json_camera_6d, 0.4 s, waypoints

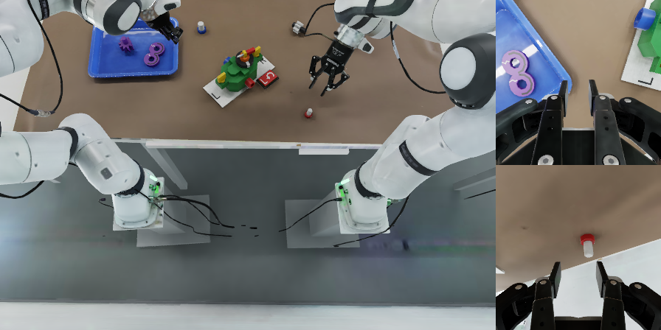R 239 -260 1053, -40 73 55, 77 59 -24, 45. L -242 -407 982, 12 10 99, 84 52 -15, 25. Camera 1001, 1 -31 -95
{"right": {"position": [0.239, -0.260, 1.053], "rotation": [0.500, -0.326, 0.802, 0.768, 0.595, -0.236], "gripper": 0.045}, "left": {"position": [-0.242, -0.407, 0.982], "rotation": [0.531, -0.847, 0.027, 0.840, 0.521, -0.155], "gripper": 0.025}}

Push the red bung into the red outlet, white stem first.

{"right": {"position": [0.246, -0.235, 1.058], "rotation": [0.436, -0.308, 0.846, 0.785, 0.590, -0.189], "gripper": 0.046}, "left": {"position": [-0.243, -0.408, 0.982], "rotation": [0.530, -0.847, 0.030, 0.841, 0.521, -0.148], "gripper": 0.025}}
